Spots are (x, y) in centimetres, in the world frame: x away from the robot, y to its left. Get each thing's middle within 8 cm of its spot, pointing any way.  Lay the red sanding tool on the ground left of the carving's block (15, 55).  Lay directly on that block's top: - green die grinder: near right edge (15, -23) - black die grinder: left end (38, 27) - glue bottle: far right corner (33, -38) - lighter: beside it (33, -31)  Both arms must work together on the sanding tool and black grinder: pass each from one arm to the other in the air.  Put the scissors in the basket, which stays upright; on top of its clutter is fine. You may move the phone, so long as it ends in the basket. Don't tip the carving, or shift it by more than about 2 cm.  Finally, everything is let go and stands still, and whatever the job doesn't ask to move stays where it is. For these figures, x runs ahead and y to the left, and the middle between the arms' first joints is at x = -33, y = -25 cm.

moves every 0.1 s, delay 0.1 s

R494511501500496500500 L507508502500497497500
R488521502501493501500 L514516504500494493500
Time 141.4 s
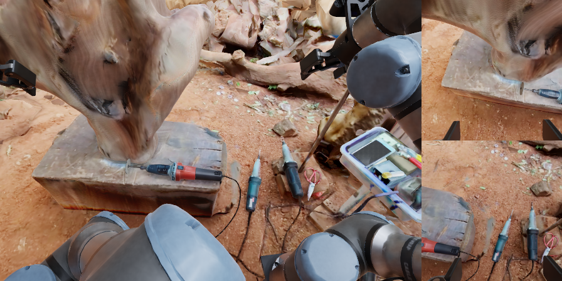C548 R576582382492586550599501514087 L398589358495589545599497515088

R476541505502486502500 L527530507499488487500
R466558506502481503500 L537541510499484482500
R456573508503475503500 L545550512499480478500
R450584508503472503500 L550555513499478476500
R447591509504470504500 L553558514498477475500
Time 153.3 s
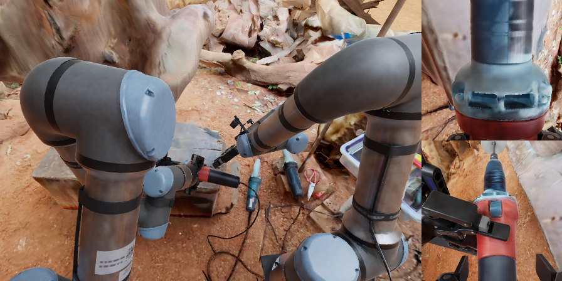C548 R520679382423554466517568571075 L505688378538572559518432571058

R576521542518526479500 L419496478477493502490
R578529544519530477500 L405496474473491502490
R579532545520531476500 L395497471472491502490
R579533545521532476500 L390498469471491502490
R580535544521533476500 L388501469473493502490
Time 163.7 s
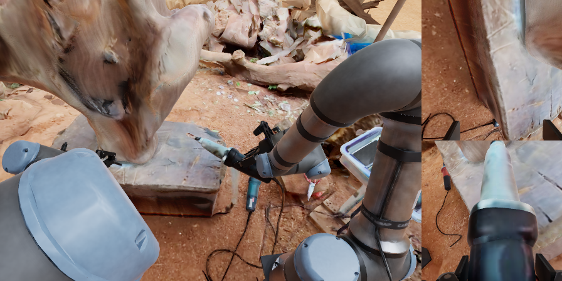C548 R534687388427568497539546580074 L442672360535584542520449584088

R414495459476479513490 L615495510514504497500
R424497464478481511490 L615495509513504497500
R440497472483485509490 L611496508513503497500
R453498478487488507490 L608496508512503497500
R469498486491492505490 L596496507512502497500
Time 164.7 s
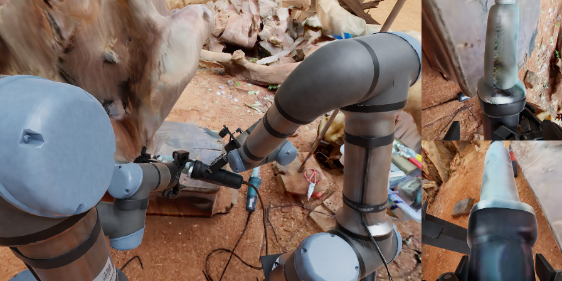C548 R507686374424552461513571569074 L497670366542570558522431569088

R498498501 L514500501
R498498501 L507500500
R498498501 L503500500
R498498501
R499498502
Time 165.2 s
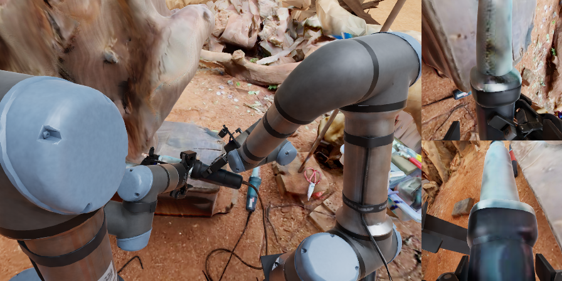C548 R506686374424552461513571569074 L500670366542569559522430568088

R499498501
R499498501 L503506504
R499499501 L505511507
R499499501 L510521514500501499500
R499499501 L514529520
R499499501 L518534524
R499499501 L520536526
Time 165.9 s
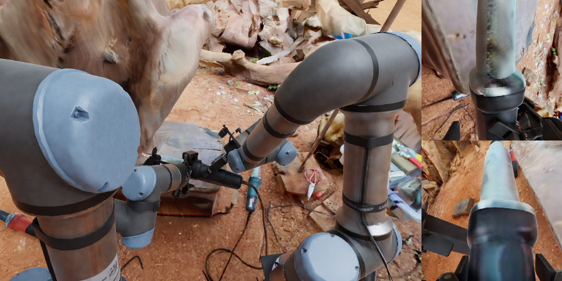C548 R506686374424552461513571569074 L502675369542569558522430567088

L520535527
L520535527
L518530523
L515525519
L510517512
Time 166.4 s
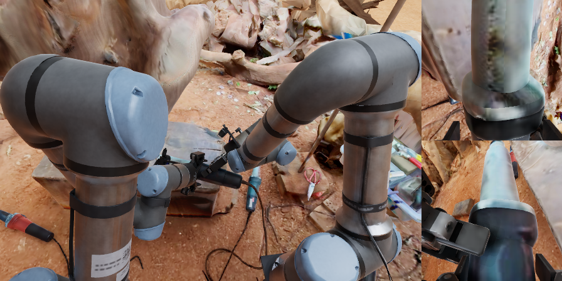C548 R506686374424552461513571569074 L508685377543569558522429567088

L506511507
L503506504499500500488
L502503502499500500488
L501501500499500500460
L501501500499500500460
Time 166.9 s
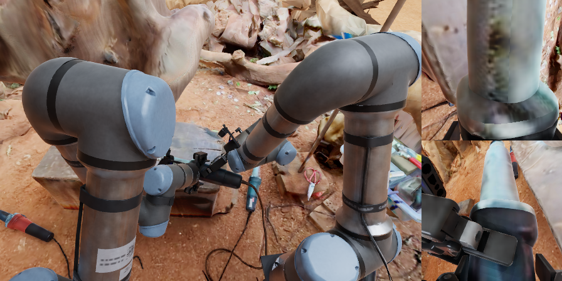C548 R506686374424552461513571569074 L509688379543569558522430568082

L500500499500500500460
L500500499500500500460
L500500499500500500460
L500500499500500500460
hold
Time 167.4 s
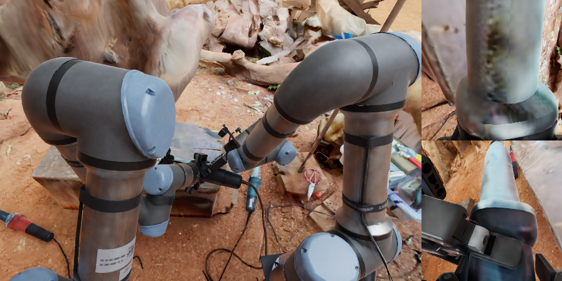C548 R506686374424552461513571569074 L509687379543569558522430568076

hold
R501500500500500500514
R501500500500500500514
R501499501500500500514
R501499501500500500514
R507496504500500500512
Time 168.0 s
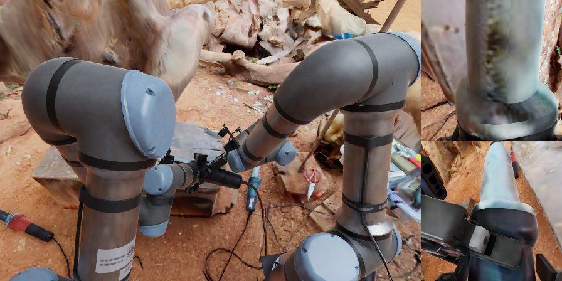C548 R506686374423551461513571569088 L509688379543570558522430568076

R514492507
R527484513
R539476519
R553478526502504496500 L491499497498499500490
R563483532504509493500 L482498494496498500490
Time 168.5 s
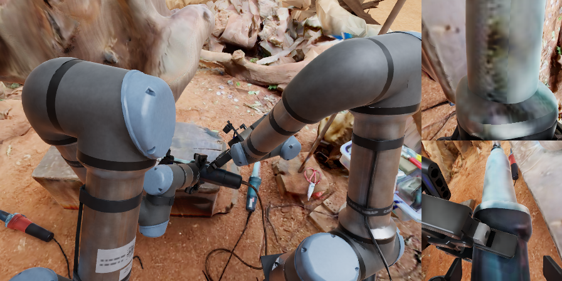C548 R512681378423551462513571569087 L509688379543570558522430568076

R571498537507517487500 L460497488491496500490
R576513541510523482500 L441496483487494500490
R579525543512529478500 L420495476483492500490
R580532544513532476500 L406494471480490500490
R581536545514534475500 L397495468479490500490
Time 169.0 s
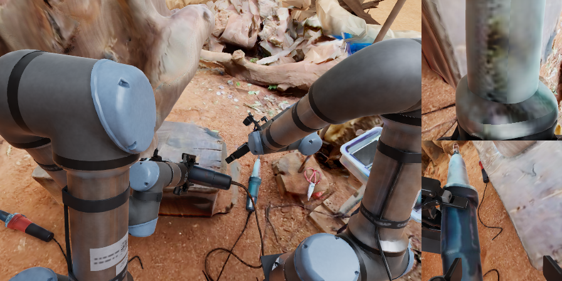C548 R533683390427566482537560570087 L494687374539576551518439577076

R582538545514535474500 L392495467478490500490
R580545544513536474500 L389497469480493500490
R578551542512537474500 L388499471483495500490
R573562539510538475500 L387501475487498499490
R568572537508539476500 L387503479490501499490
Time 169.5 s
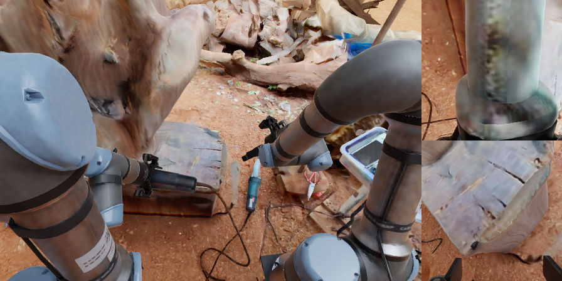C548 R556696404447583517574536557087 L460686366535586538512456589076

R558585531505538479500 L386505485494504499490
R548594525503537481500 L386507489497507498490
R538603519500535484500 L385507494500509498490
R529608514498534486500 L384508497501510498490
R524611511497533487500 L385511504502512498490
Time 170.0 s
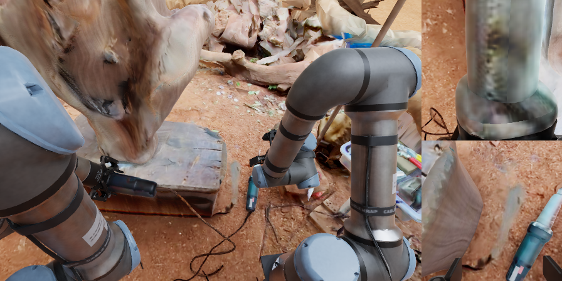C548 R571723413475590535595517525087 L426688362537587531518460590076

R520612509496532488500 L386513511503514498490
R518609508496531489500 L390516525503517498490
R517605507496529490500 L395519538504520498490
R515594505497526491500 L405522554504523498490
R513583504497523492500 L414525568504525498490
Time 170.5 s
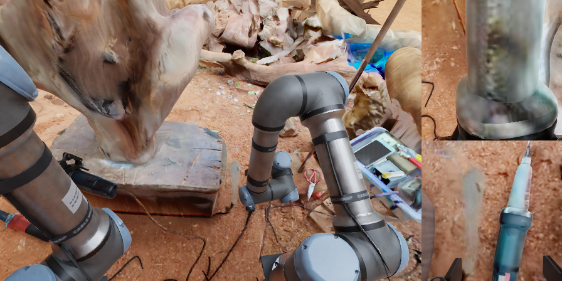C548 R577758416498594535599506490087 L390693371544586526534457584076

R511566503498518494500 L424527579503525499490
R509553502498515495500 L432528587502525500490
R507536500499510496500 L439529592501522502490
R505523500499506497500 L443530596499519504490
R504513499499503498500 L450529593498515506490
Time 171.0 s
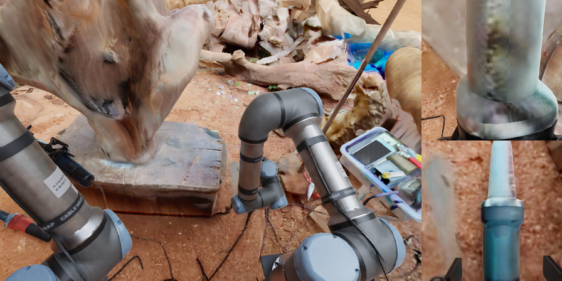C548 R579772417507594534597501476087 L369701397548586517553456572076

R503507499 L455528589497512508490
R503504498 L464529574495509509490
R502502498 L472530560494507510490
R502502498 L482529540494504509490
R502502498 L489527524494502507490
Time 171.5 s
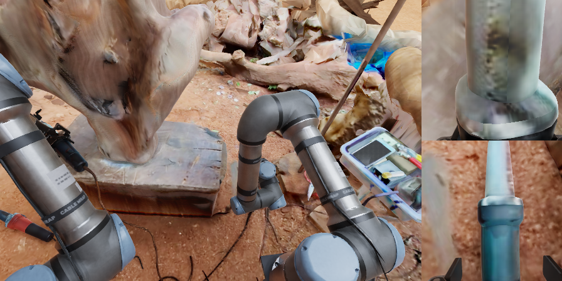C548 R579773417508594533597501476087 L358709417542590509563464568076

R502502498 L494524512495501505490
R502502498 L497520506497500503490
R502502498 L499514502
R502501499 L500509501
R502501499 L500505500
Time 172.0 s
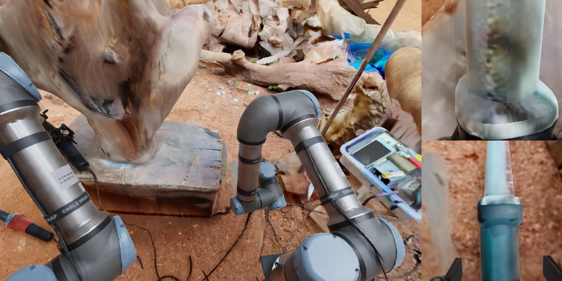C548 R579773417508594533597500476087 L357715420538592505565469569076

L500502500
hold
hold
hold
R500505501 L500500500500500500514
R500510503 L500500500500500500512
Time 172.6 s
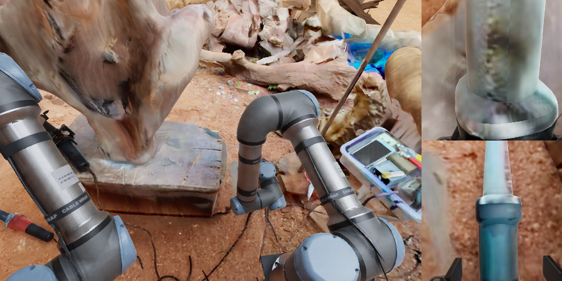C548 R579773417508594533597500476087 L357715420538592505565469569076

R500521506 L500500500500500500512
R501530509 L500500500500500500512
R502536511 L500495498503499500512
R502539512 L501491495506497501500
R503539513 L504479488514494503500
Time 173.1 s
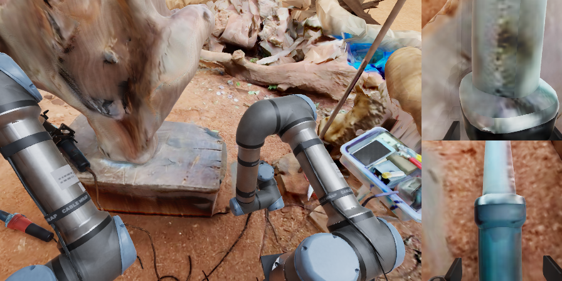C548 R580782420508594533597500476087 L357715420538592508565468569088

R503539513 L505469481521491506500
R503533511 L512460470527489513500
R502527509 L519455460530488519500
R501518506500501500494 L521448442526492523500
R501511503500501500494 L522444426521495525500
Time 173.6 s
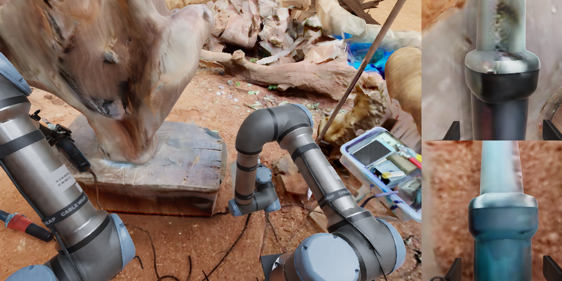C548 R580791423508594533597500476087 L360705413525591532563460566088

R500505502500500500483 L518443417514500524500
R500502501500500500483 L515445412508503522500
R500500500500500500460 L511452419503505519500
R500500500500500500460 L509458427501505516500
R500500500500500500460 L507468442500504512500
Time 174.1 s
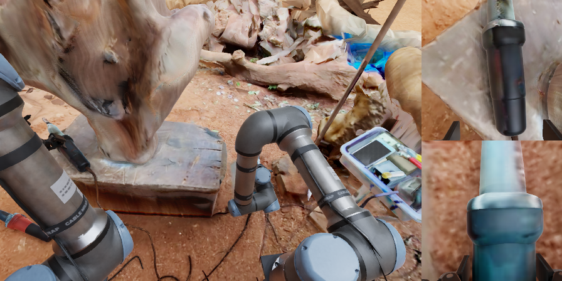C548 R580792423509594533597500475069 L364687387504591542573469561088

R500499500500500500460 L505476454499503509500
R499499500500500501460 L504485469499502506500
R499499500500500501460 L502491480499501504500
R499499500500500501460 L502496488
L501499493
